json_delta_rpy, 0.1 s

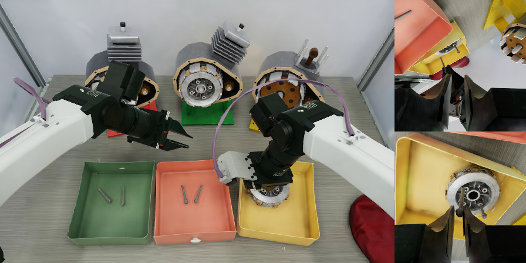R 302 -159 114, 1 23 -97, 97 22 6, 9. L 375 40 185, 30 -54 -78, 82 -28 51, 18. Camera 4 0 709, 60 1 -80, 2 -100 0

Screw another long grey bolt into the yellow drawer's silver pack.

{"right": {"position": {"x": 0.1, "y": 0.6, "z": -2.7}, "rotation": {"roll": -0.2, "pitch": 0.1, "yaw": 0.2}, "grip": 0.00}, "left": {"grip": 0.20}}
